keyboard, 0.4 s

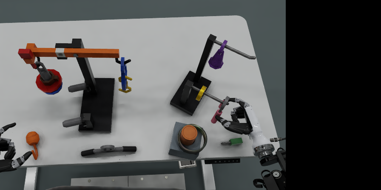R 248 782 329, -84 -20 50, 51 0 86, 57, tips -68 104 189, -74 181 204, -73 119 151, -92 124 140, -112 128 130. L -338 734 216, 82 -20 54, -55 2 84, 91, tips 46 89 183, 46 210 187, 53 127 144, 74 131 135, 95 135 126. Camera 894, 0 90 44, 100 0 0

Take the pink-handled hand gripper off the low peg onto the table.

R> d13 s8 x46
